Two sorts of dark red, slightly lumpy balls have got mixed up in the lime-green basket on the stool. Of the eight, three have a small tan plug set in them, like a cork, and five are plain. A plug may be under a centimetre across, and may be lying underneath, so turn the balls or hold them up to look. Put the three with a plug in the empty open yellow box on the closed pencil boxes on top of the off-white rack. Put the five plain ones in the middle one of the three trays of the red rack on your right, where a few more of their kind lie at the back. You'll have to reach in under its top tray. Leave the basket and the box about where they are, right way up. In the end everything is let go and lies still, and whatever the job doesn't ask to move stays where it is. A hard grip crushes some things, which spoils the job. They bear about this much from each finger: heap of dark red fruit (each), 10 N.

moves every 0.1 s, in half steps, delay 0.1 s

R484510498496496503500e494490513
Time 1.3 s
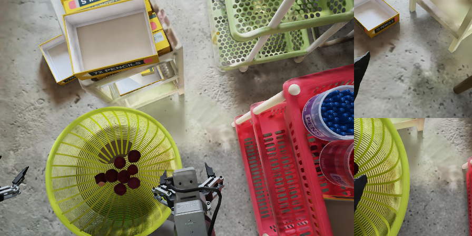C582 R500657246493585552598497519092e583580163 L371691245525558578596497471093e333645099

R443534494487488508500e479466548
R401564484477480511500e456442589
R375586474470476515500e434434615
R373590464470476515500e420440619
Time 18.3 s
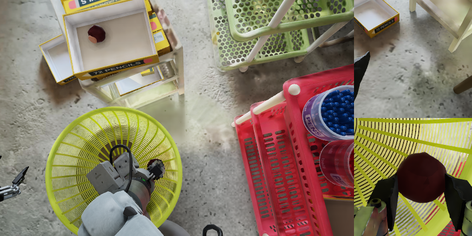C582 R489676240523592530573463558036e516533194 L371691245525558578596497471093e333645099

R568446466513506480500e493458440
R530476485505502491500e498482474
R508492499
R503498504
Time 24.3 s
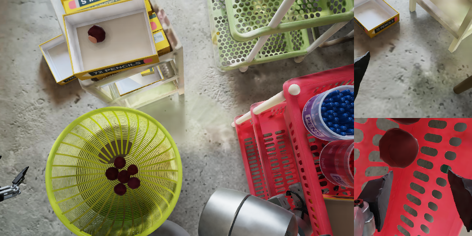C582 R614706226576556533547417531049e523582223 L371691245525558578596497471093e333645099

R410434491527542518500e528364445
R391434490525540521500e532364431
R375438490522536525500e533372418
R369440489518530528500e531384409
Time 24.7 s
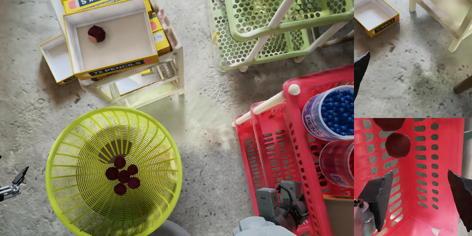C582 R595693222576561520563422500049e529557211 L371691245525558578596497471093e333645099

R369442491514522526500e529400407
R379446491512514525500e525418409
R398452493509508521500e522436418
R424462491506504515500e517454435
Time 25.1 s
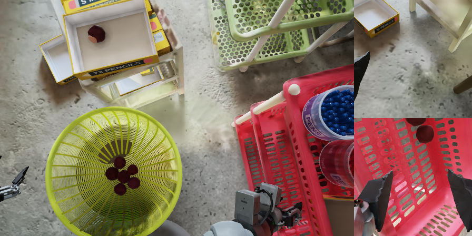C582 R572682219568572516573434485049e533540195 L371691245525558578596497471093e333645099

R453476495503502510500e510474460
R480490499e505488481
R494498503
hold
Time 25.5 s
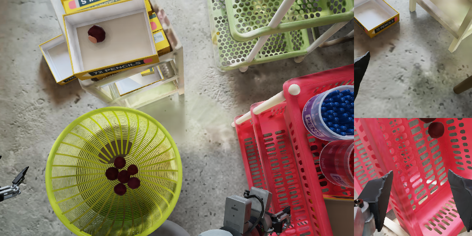C582 R566679219565574517576437484049e535535189 L371691245525558578596497471093e333645099

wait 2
R489502508501496504500e507498493
R456512531502484516500e516494482
R409518558504468530500e525490466
R367514570504454540500e536490452
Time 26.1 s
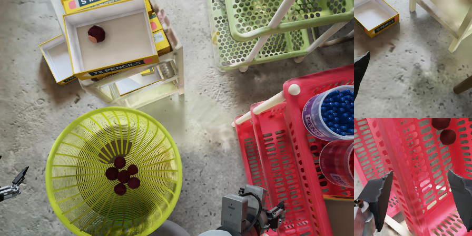C582 R556682225554580524584446493049e538535185 L371691245525558578596497471093e333645099

R334500569504442544500e544490443
R316482557504436544500e547494437
R313466535504434540500e549500434
R326452515503434534500e547504437
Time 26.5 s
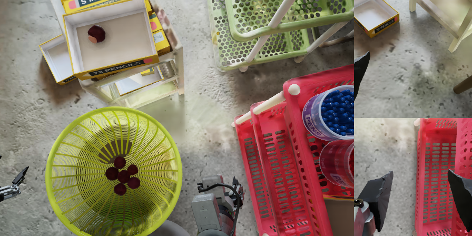C582 R514679237507591542589476538049e548534172 L371691245525558578596497471093e333645099

R350448494502440526500e544506441
R383450485503450518500e537508450
R416460480502460512500e529508461
R454474487503476506500e517506475
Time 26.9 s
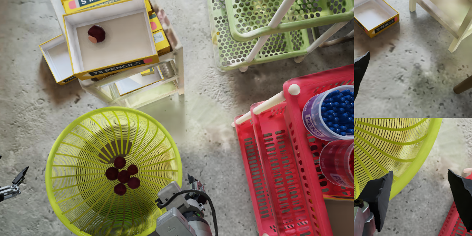C582 R493671235483590541575485565049e554535164 L371691245525558578596497471093e333645099

R483488494502492502500e506502489
R493498497
hold
hold
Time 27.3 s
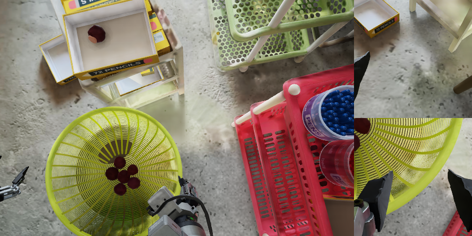C582 R491669234481589541573485567049e555535163 L371691245525558578596497471093e333645099

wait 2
R498502500500496500500e498500502
R493504505499488496500e492498513
R485510510501478492500e480496531
R474516514502466488500e471494549
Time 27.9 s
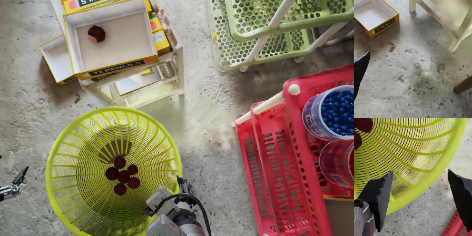C582 R489670235480590539566483573049e553535166 L371691245525558578596497471093e333645099

R464526513500458484500e461496562
R455534511497450482500e452502576
R446542504497442480500e447508582
R441550496495438480500e442516589
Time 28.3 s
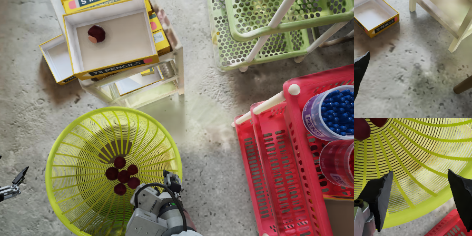C582 R480677236479593532534477591049e544535180 L371691245525558578596497471093e333645099

R433556487493434481500e437526594
R433562482493434479500e435534594
R430564474491434481500e433544593
R427564470492436485500e435550584
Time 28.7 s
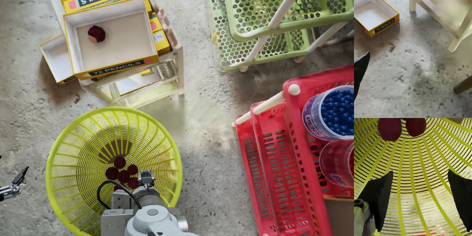C582 R466689231481597517484480597049e532541197 L371691245525558578596497471093e333645099

R429560470494440487500e438554576
R435554467494446489500e443554567
R439546470497454490500e449552554
R450538477497464494500e458546543
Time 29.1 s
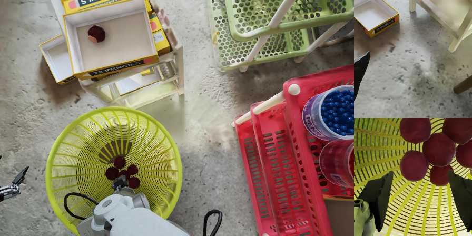C582 R453701224485599506447486583049e521551210 L371691245525558578596497471093e333645099

R461528481497474496500e468536531
R476516489500484498500e482522517
R490506497500494498500e493510507
hold
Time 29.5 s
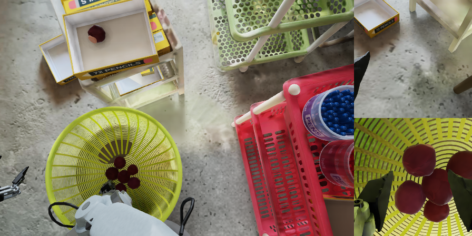C582 R447704220486599503436488576049e516556215 L371691245525558578596497471093e333645099

hold
hold
hold
R499528504e490520514
R491578505e467558535
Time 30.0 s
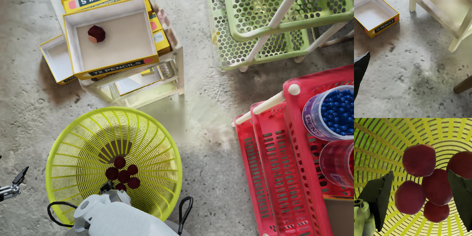C582 R446706221486599504436488576049e514559217 L371691245525558578596497471093e333645099

R492592503e461570540
R498554500e479540521
R501514504
R501502504
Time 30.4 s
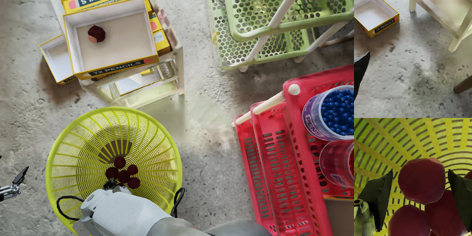C582 R445717221486599503436489576050e510567221 L371691245525558578596497471093e333645099

R503502504
R503502504
R501502504
R501502504
R503502504
R503502504
R501502504
R501502504
R503502504
R503502504
R501502504
R501502504502500500495
R503500504502500500495
R501500504502500502495e523516503
R501502506502500502492e523516503
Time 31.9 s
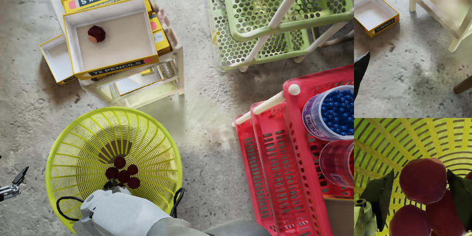C582 R445717221486599504436488576046e511567222 L371691245525558578596497471093e333645099

R500502502500500500492
R500502502500500500492
R499502504500500500492
R497500505500500502493
